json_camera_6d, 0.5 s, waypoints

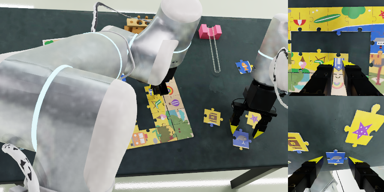R 328 116 944, -20 85 49, 98 21 4, 65. L 36 -22 979, -15 50 86, -25 -86 45, 17. Camera 850, 15 -48 -86
{"right": {"position": [0.328, 0.116, 0.944], "rotation": [0.066, -0.492, 0.868, 0.977, 0.210, 0.045], "gripper": 0.065}, "left": {"position": [0.036, -0.022, 0.979], "rotation": [-0.958, 0.145, -0.249, -0.247, -0.857, 0.453], "gripper": 0.017}}

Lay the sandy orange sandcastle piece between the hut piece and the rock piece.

{"right": {"position": [0.328, 0.116, 0.944], "rotation": [0.065, -0.491, 0.869, 0.977, 0.210, 0.045], "gripper": 0.065}, "left": {"position": [-0.064, -0.002, 0.909], "rotation": [-0.988, -0.120, -0.100, 0.055, -0.868, 0.494], "gripper": 0.056}}
